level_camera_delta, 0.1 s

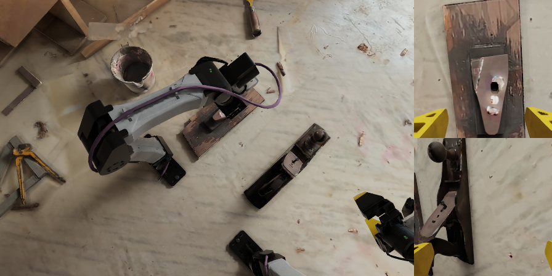R 420 651 -47, -18 83 54, 56 53 -63, 94. L 67 682 281, 23 94 25, 62 5 -78, 64. Camera 820, 0 97 23, 100 0 0

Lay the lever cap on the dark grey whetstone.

R500500500500500500501 L457466482495501507500
